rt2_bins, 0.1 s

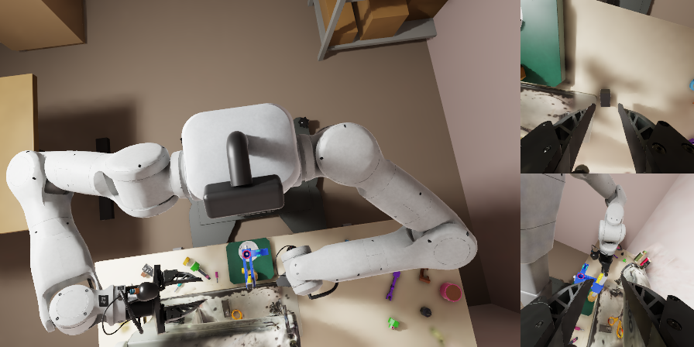R 256 -146 297, 6 91 -41, 90 12 41, 50. L 307 119 44, 26 7 -96, -20 98 2, 42. Camera 113 18 1047, -16 2 -99, 14 99 0

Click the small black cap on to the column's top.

0 128 128 128 128 128 128 101 129 128 125 128 128 128 126
